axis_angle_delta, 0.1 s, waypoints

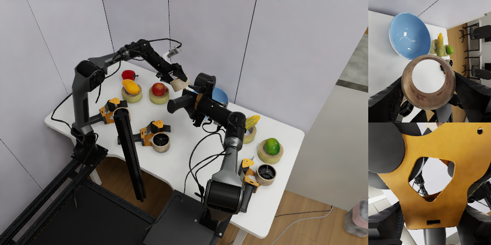R 220 -73 394, 32 93 -20, -53 0 -84, 74. L 404 75 260, 19 -71 -68, -10 -70 70, 83. Camera -435 -399 1144, 56 30 -77, 48 -88 1

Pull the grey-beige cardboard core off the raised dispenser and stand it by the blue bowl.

right position: 0.0 0.0 0.0; rotation: 0.47 0.47 0.75 0.1; gripper: 4.0
left position: 1.8 1.4 -1.7; rotation: 0.67 -0.64 -0.37 9.1; gripper: 6.6
